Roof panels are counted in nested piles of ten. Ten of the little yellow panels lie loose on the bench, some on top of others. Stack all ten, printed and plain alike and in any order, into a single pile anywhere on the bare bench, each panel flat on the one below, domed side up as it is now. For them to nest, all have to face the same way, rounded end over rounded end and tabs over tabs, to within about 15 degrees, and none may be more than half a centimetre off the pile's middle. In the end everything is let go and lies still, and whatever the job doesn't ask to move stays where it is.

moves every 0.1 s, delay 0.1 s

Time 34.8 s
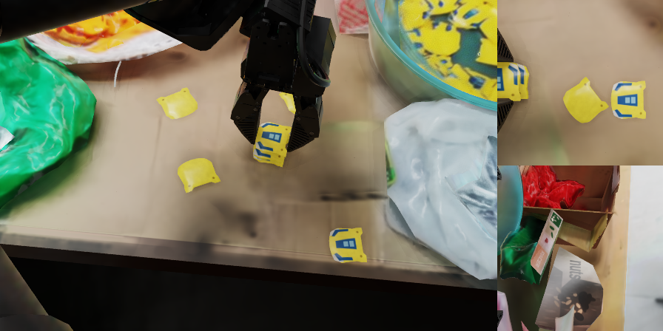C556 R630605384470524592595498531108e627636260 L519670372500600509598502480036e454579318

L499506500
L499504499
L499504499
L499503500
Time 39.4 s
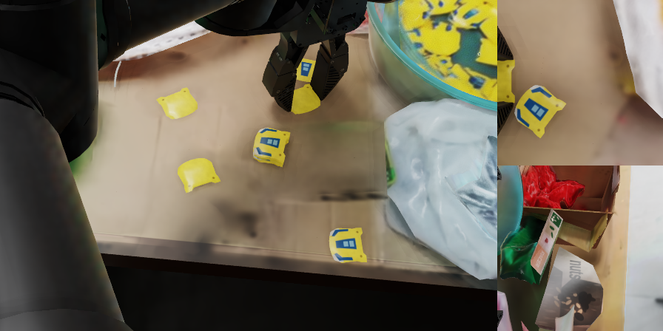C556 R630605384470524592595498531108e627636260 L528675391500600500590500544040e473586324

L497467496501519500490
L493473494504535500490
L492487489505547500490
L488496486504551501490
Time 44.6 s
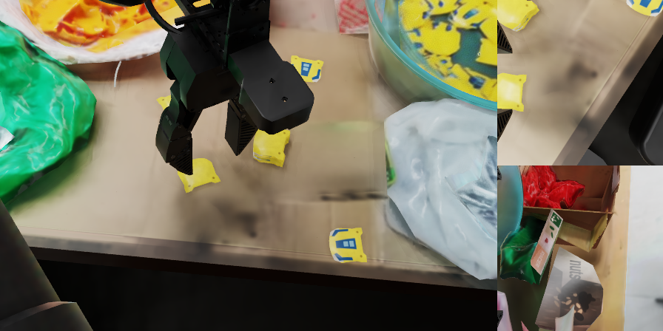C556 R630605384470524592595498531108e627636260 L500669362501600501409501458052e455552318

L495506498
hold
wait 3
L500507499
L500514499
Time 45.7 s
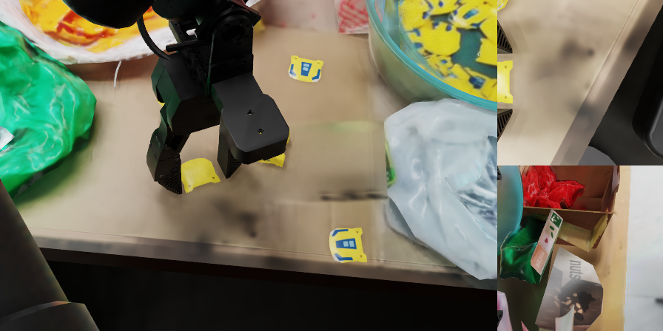C556 R630605384470524592595498531108e627636260 L499676361500600500409500459052e456556320

L500501500500500500479
L500501500500500500479
L500501500500500500483
L499502499500500500492
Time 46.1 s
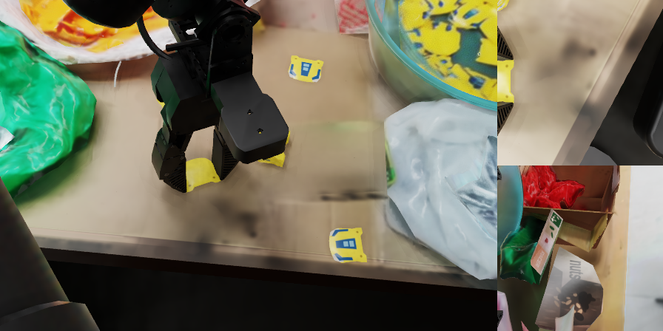C556 R630605384470524592595498531108e627636260 L499675362500600500409500459039e456556320

L500497499500500500492
L500493499500500500492
L505478502500491500490
L511465506500483500490
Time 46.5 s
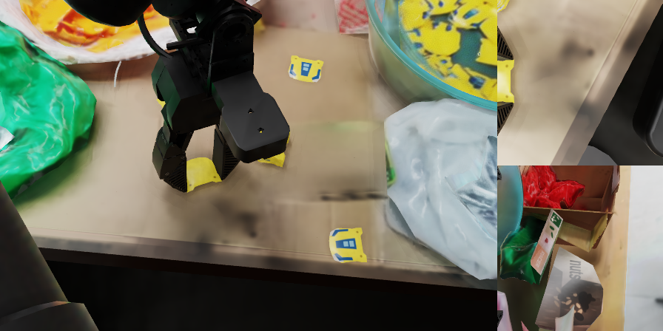C556 R630605384470524592595498531108e627636260 L499672361500600499411499455039e457555320

L524473514501471500490
L533489518501460500490
L536499515500457500490
L536501514500457500490
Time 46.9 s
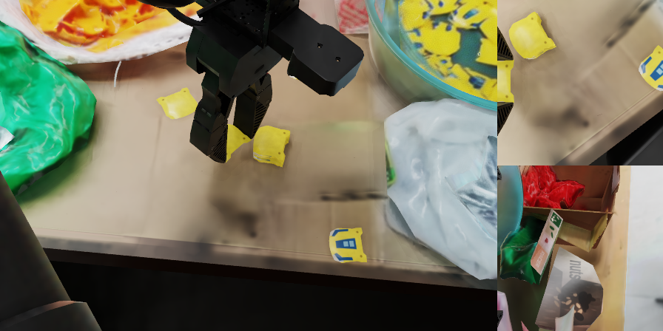C556 R630605384470524592595498531108e627636260 L512666369500600500453500412039e461553321

L529504512500468500490
L521506509500478499490
L509504505500489499490
L504501501
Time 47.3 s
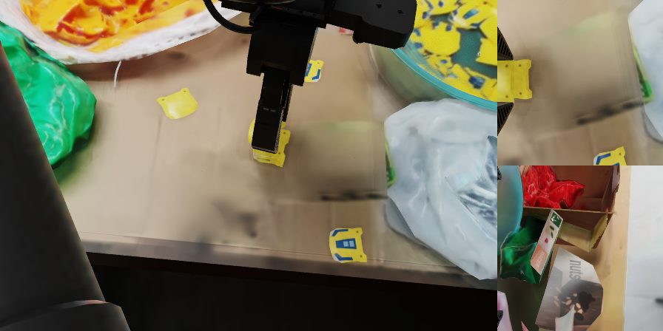C556 R630605384470524592595498531108e627636260 L518667372500600500478500402039e467556324

hold
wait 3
L502503499
L503506498
L503506498
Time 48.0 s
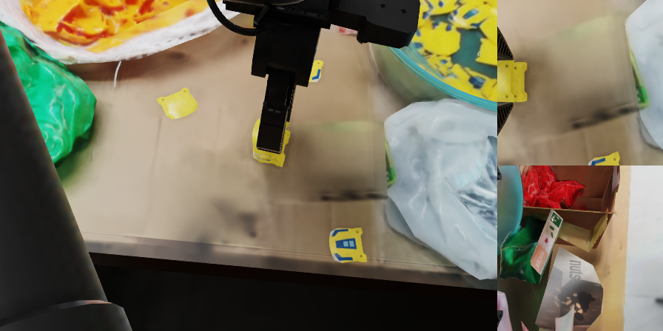C556 R630605384470524592595498531108e627636260 L519668372500600500478500402039e467557325

L501504500
L500503501
hold
hold
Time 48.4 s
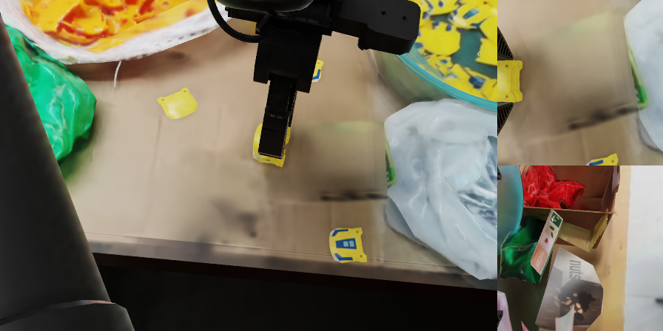C556 R630605384470524592595498531108e627636260 L519670372500600500478500402039e468558325

L500501500
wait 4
L500500500500500500514
L500500500500500500514
L500500500500500500511
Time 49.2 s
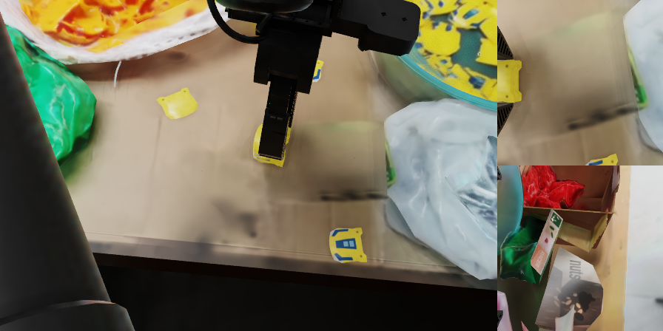C556 R630605384470524592595498531108e627636260 L519670372501600500478500402049e468558325

L500500500500500500505
hold
hold
hold
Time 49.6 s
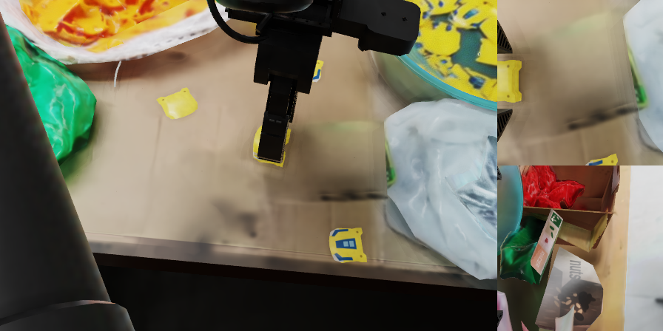C556 R630605384470524592595498531108e627636260 L520670372500600500478500402052e468558325

hold
L500494500
L500488500
L506486491500497500500
L513488482500494499500
L526491465499491496500
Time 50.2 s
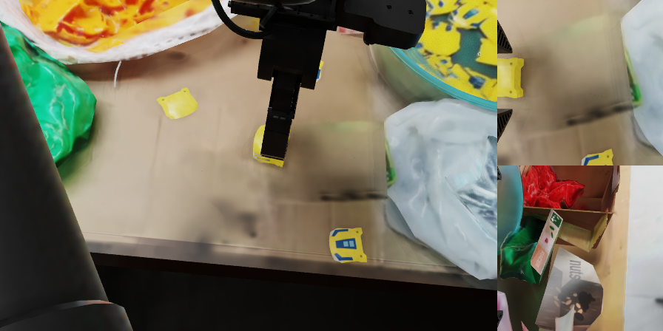C556 R630605384470524592595498531108e627636260 L522666368501600500483500402052e467557325

L533493455499487495500
L538502447499487495500
L539508446499489495500
L529513457499493496500
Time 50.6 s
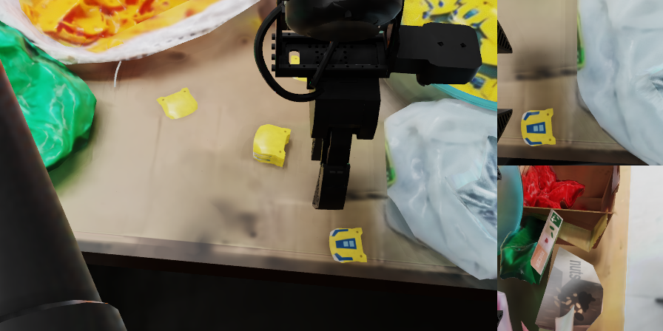C556 R630605384470524592595498531108e627636260 L537667348507600501503501400052e467562325

L521513471499496497500
L510508485
L505502494
hold
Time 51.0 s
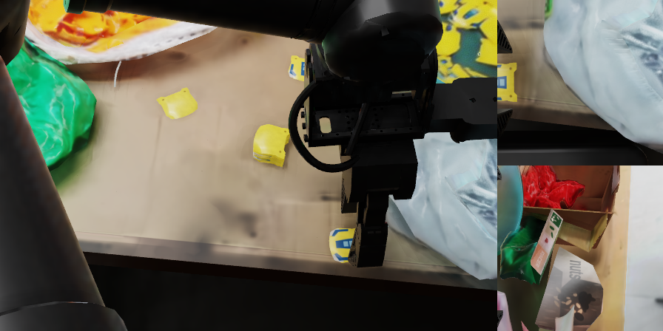C556 R630605384470524592595498531108e627636260 L541670343509600501506500400052e468568325

hold
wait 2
L500507499
L499514498500499500500
L499515498
